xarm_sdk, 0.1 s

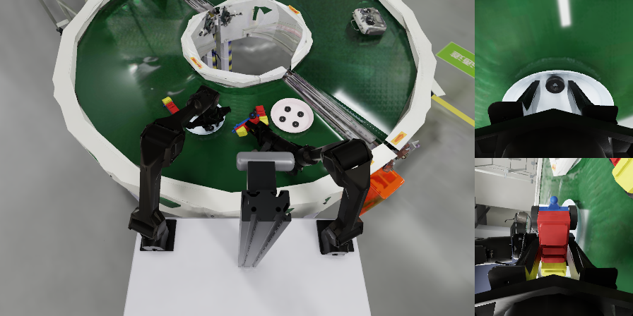R 382 -6 106, 66 72 -21, 0 -28 -96, 31. L 432 143 21, 15 8 -98, -51 86 0, 37. Camera -191 30 936, 47 0 -88, 3 -100 1
right.set_servo_cartesian([382.0, -6.5, 105.9, -102.2, -10.9, -40.4])
right.set_gripper_position(308)
left.set_servo_cartesian([432.0, 142.7, 21.3, -179.7, 10.0, -149.2])
left.set_gripper_position(369)

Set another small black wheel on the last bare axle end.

right.set_servo_cartesian([381.9, -6.4, 105.9, -102.1, -10.9, -40.4])
right.set_gripper_position(149)
left.set_servo_cartesian([433.1, 142.5, 20.4, -179.7, 10.0, -149.2])
left.set_gripper_position(153)
